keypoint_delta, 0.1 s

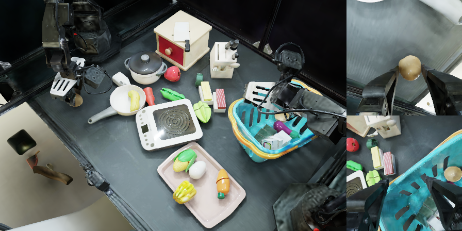R 231 629 508, -12 71 69, 96 26 -9, 60. L -317 727 582, 0 100 -3, -23 -3 -97, 38. Camera 772, 0 82 58, 100 1 0

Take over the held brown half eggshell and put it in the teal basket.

R489472500490492501490494509 L523465507514492480502502467
